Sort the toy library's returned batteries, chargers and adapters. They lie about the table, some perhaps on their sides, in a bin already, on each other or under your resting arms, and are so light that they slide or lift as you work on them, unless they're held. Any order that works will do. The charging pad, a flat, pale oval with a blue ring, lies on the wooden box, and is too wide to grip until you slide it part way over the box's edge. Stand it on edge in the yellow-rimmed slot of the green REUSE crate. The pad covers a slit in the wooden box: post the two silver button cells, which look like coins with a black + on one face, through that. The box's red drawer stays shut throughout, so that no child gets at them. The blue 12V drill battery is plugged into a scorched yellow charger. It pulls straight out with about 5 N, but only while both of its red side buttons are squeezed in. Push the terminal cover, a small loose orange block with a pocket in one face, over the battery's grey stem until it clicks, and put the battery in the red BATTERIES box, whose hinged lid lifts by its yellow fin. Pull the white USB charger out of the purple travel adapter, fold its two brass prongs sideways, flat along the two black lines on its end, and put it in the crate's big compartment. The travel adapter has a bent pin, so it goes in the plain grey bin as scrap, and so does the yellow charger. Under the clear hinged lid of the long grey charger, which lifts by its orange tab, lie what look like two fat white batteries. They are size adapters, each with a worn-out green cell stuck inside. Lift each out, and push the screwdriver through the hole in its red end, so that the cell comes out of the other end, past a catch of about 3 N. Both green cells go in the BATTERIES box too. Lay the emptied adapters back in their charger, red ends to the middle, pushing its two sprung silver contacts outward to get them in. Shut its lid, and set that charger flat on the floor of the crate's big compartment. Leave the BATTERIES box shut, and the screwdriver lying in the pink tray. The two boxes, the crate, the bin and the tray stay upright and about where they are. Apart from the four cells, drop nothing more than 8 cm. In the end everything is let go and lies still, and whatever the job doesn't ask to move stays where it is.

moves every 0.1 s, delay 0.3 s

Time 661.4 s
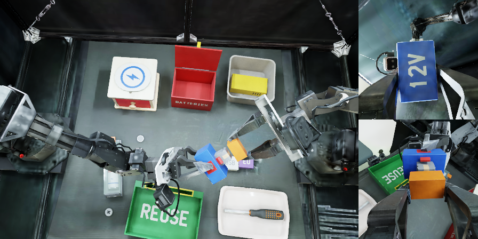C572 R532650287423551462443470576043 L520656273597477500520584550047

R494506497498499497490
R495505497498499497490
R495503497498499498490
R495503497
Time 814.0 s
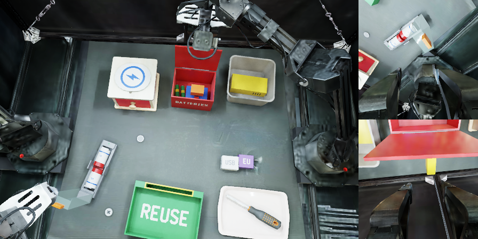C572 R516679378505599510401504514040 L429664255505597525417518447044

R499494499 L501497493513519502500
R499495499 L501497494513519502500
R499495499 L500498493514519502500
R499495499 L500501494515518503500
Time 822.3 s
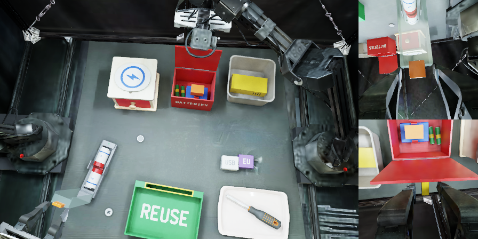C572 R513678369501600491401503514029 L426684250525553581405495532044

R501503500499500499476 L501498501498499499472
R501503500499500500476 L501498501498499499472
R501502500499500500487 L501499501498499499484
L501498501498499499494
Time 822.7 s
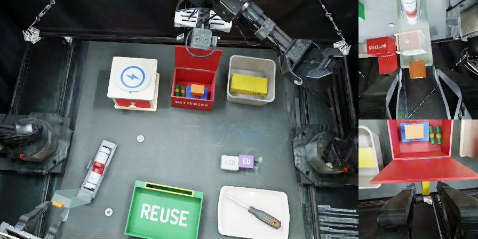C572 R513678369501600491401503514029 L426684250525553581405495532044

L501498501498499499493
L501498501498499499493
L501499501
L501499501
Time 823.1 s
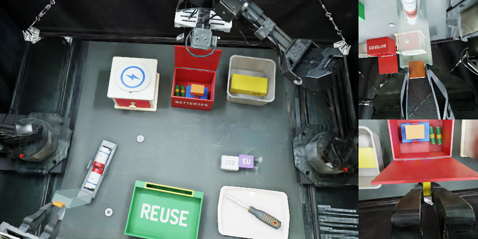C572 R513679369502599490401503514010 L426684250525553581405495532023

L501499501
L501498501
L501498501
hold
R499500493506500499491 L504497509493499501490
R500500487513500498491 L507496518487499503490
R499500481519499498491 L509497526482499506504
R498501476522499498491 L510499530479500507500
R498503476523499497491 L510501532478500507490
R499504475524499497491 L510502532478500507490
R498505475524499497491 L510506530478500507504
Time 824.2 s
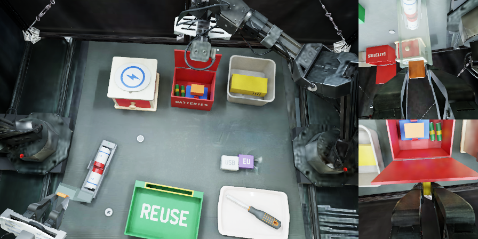C572 R513678366502600502401502515010 L428682255522564574405496531023

R499507475523499497491 L509509531478500508500
R498508475523499498491 L509512530478500508490
R498509475523499498491 L509513529478500507490
R498510475523498497491 L509516527478499507504
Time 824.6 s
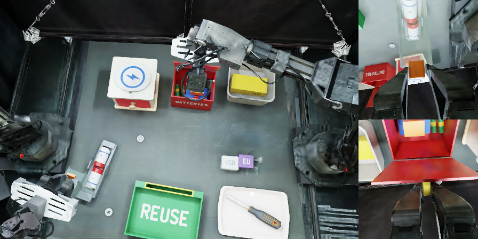C572 R512679358506595531401501516010 L432682267515583554406496533023

R499511476523498497491 L509518526478499508500
R498512476523498497491 L509521524478499508490
R498513477523498497491 L508523523477498508490
R496515478524498497491 L508525521477498508504
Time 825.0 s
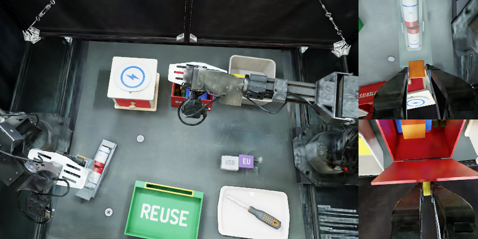C572 R511682350510581558401500517010 L436685280505596526406495535023

R496516479525498497491 L508526519477498508500
R496517480525497497491 L508529517477498508500
R496518481524497497491 L508531515477498508490
R496519482524498496491 L507532513476498508490
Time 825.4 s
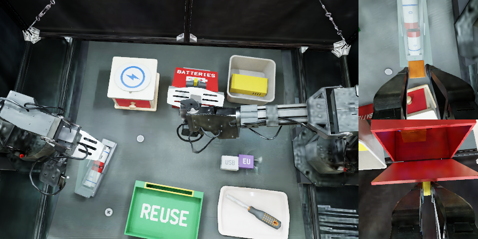C572 R511687343513562578402498517010 L440691289496600501407496537023

R496519483524498496491 L507533511477498508504
R497513486516497497491 L505523505484498506500
R496511487514497497491 L504521503486498505490
R497511489513498498491 L504520502486499505490
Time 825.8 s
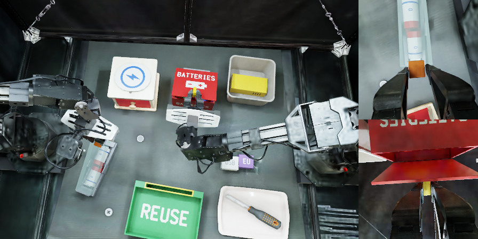C572 R511692339515540590402497518010 L442699296487597478408497538023

R496510488513497498491 L505520503486499505504
R496507490509497498491 L505515502489499504500
R496503491505497498491 L505512500491499503500
R496501492503498499491 L504511500492499503490
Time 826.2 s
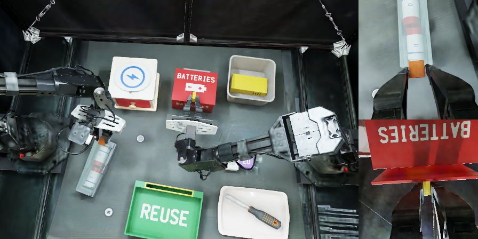C572 R511697336516521596402496517010 L443708300481589460407497537023

R497501492 L504510500492499502504
R496500492 L504510499493499502500
R496499492 L504509499493499502490
R496499492 L504509500493500502490
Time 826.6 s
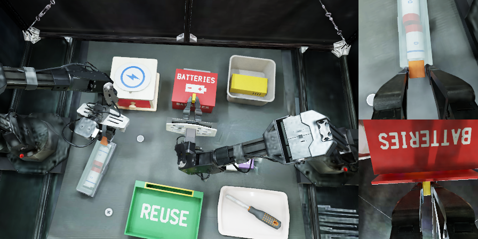C572 R511699335516516597401497517010 L444712301477585452407497537023

R496500492 L504508499493500502504
R496499492 L504505499495500501500
R496499492 L504502499
R496500492 L503501498
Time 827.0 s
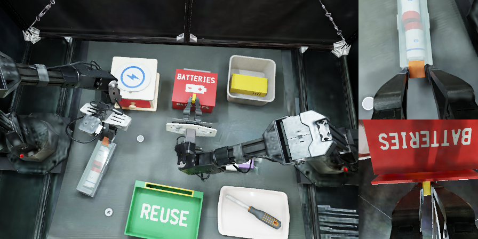C572 R511699335516516597401497517010 L444715302475581446407497538023

R496499492 L504501499
R496499492 L504501499
R496499492 L504501499
R495499492 L504500499
R496499492 L504501499
R496499492 L503501499499499500490
R496499492 L503500498
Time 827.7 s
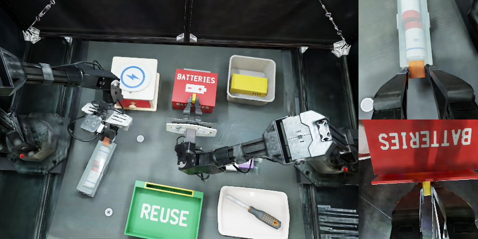C572 R511699335516516597401497517010 L444715302475579445408497538023

R496499492 L503500498499499500504
R496499492 L503501499
R496499493 L503501499
R496499493 L503500498
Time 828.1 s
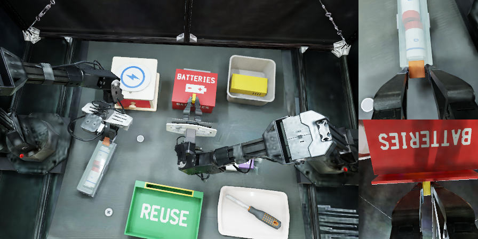C572 R511699335516516597401497517010 L444715302475579445408497538023

R496499493 L503501499
R496499493 L503501499
R496499493 L503501499
R496499493 L503500498
R496499495 L503501498499499500490
R496499495 L502500499
R496499495 L501501499499500500504
R496499495 L501501499
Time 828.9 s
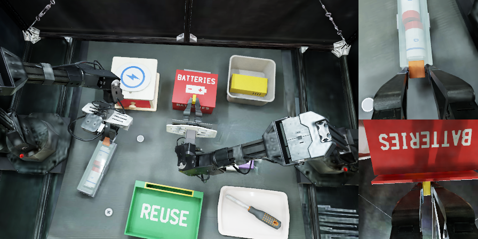C572 R511699335516515598401497517010 L445715302475579444407497538023

R496499495
R496499495
R496499495
R496499495500498500540 L502500499499500500540
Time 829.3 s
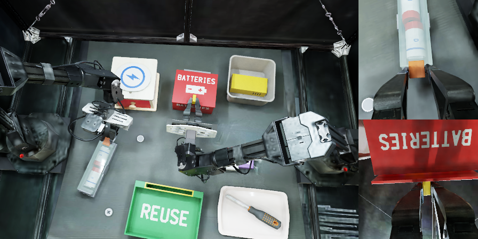C572 R511699335516515598401497517010 L445715302475579444407497538023

R496499495500498500540 L501501499500500500540
R496499497501498500540 L500500499500500500537
R497498502501499500522 L500500500500500500518
R498498504501500500509 L500500500500500500506
R498499503
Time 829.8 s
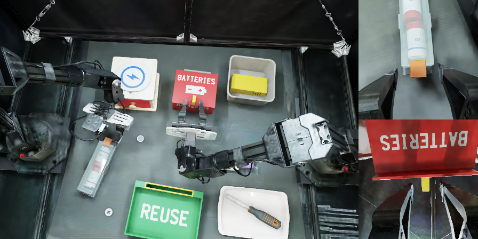C572 R510699333515515598401497515044 L445716302475579444407497537060

R498498504
R498498504
R498498504
R498498503
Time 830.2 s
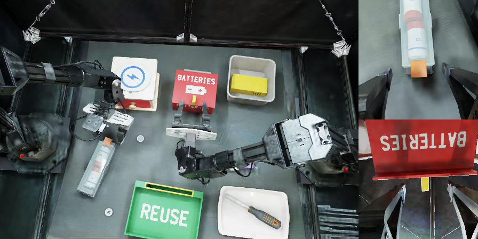C572 R510699332514515598401497515059 L445716302476579443407498537071

R499498504
R498498504
R499499504
R500495489499502502500 L500488504503500500500
R502491475497504504500 L503476508506500498500
R508493469493507509500 L501474500512501495500
R512496469490509512500 L499479490518501493500
R516497478488512516500 L495488478521502492500
R517496485487513517500 L491495472521503492500
R517496487487513517500 L490499471521503492500
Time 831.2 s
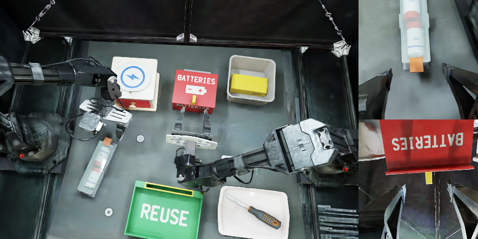C572 R512699325519521596402494521059 L445710303478584451406496535071

R517498488487512516500 L490499471521503492500
R519500487487512516500 L490499471521503492500
R520501487487512516500 L490499471521503492500
R520501488487513516500 L492506476518503492500
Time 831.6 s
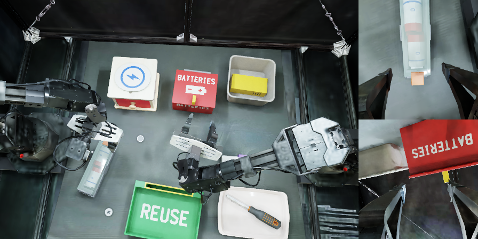C572 R518700319528538588409480538059 L442708293485596475406495534071

R520502488487513515500 L494512480515504493500
R519502488487513515500 L497510489509503496500
R519502489487513515500 L498506495504503498500
R519503490487513516500 L499503499
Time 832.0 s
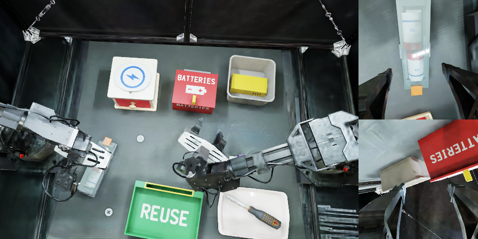C572 R525701315532556576421471554059 L438709283493600498406495534071

R520503491487514516500 L500502500
R519503491487514515500 L499502499
R519503491487514515500 L500502499
R519504490487514516500
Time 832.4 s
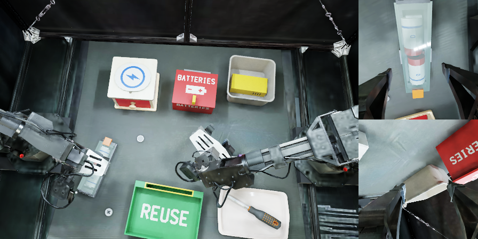C572 R532703310531570564434468567059 L437711281496600503407495535071

R519504490487514516500 L499502499
R519505490487514515500 L499502499
R519505490487514515500 L499502499
R518505490487514515500
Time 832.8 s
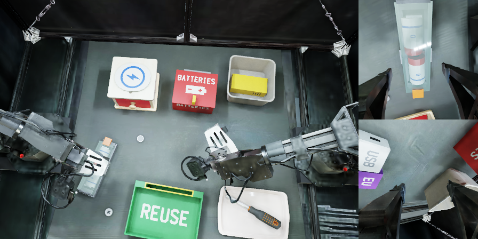C572 R539705306525584548451468581059 L437711281496600503407495535071

R518505489487514515500 L499502499
R518506489487514515500
R518506489487514515500
R518506489487514515500
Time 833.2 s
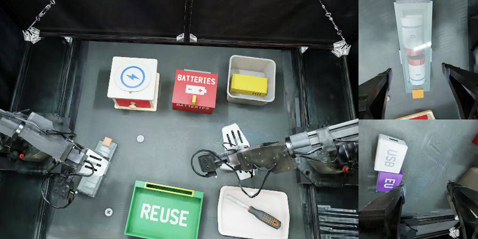C572 R547707301514595529472475593059 L437711281496600503407495535071

R517506489487515515500
R516507490488514514500
R514507492490512512500
R511506494492510509500
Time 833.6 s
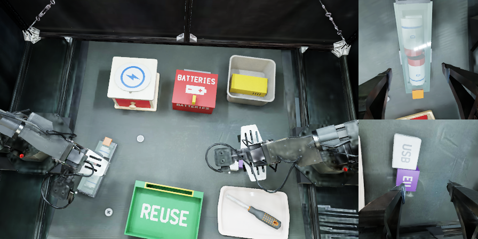C572 R554709296499599514491486599059 L437711281496600503407495535071

R509507496494508506500
R507509497495506505500
R505510498496505504500
R504509498497504503500
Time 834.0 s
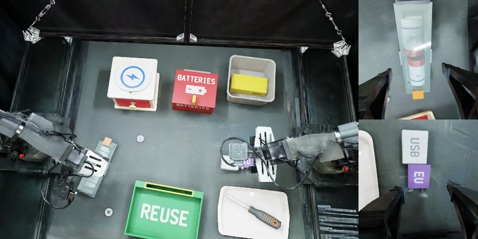C572 R559711293487599504503496600059 L437711281496600504407495536071

R504510498497504503500
R504509498497503502500
R503507499498502502500
R502505500
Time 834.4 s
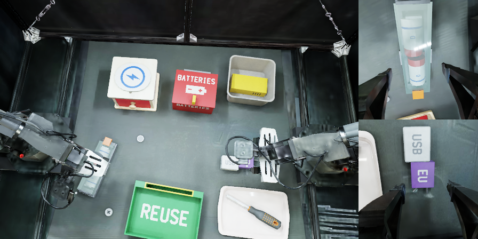C572 R561714292481598500509501600059 L437711281497600504407495536071

R501503500
R501503500
R501503500
R501503501
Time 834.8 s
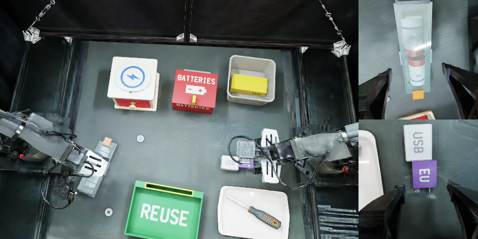C572 R562715291479598499511504599059 L437711281497600504407495536071

R501503501
R501502501
R501502501
R501503501
R500502501
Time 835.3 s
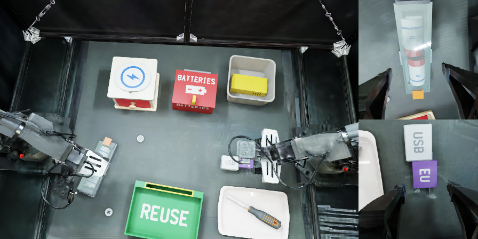C572 R562715291479598499511504599059 L437711281497600504407495536071

R500502501
R500502501
R500502501
R501502501
R501503501
R501502501
R500502501
R501502501
R501502501
R500502501
R500502501
hold
R500502501
R501502501
R500510501 L500508500
R500517501 L501515500
R500520501 L500519500
R500519501 L500517500
R500512501 L500511501
R500511501 L500510501
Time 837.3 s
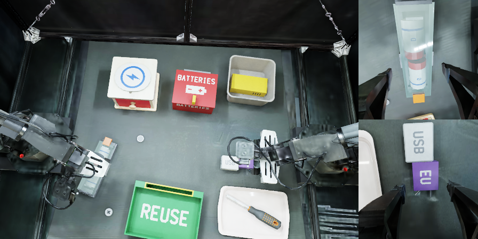C572 R562719291479598498511504599059 L437714281496600503407495536071

R500511501 L500510501
R500511502 L499511502
R501508501 L499507502
R501507502 L500506502
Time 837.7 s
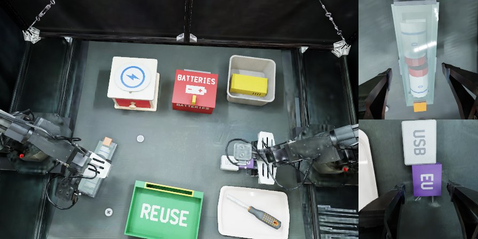C572 R561723291478598498511504599059 L437718280497600503407496536071

R500508502 L500507502
R500509502 L500509502
R500509502 L500509501
R501506501 L500506502
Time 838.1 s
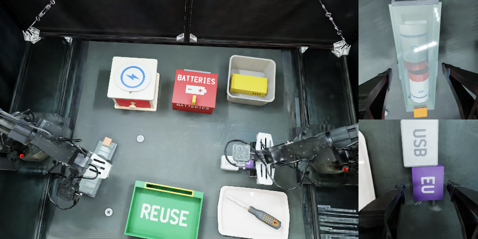C572 R561726291478598498510504599059 L437721280497600503407496536071

R502504502 L500502501
R502502501 L499501502
R502502502 L500500502
R502502502 L500500502
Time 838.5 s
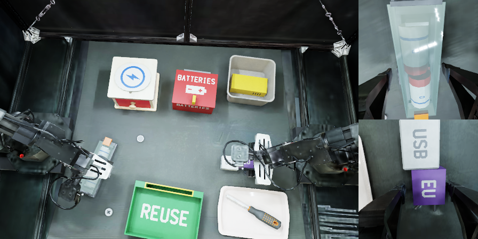C572 R560728291478598498511504599059 L437724280497600503407496536071

R501501501 L499501502
R502502501 L500500502
R501501501 L500500502
R502502502 L500501502
R502502501 L500500502
R502502501 L499501502
R501501501 L499500502
R502501501
R502502501
R502502501 L500500502
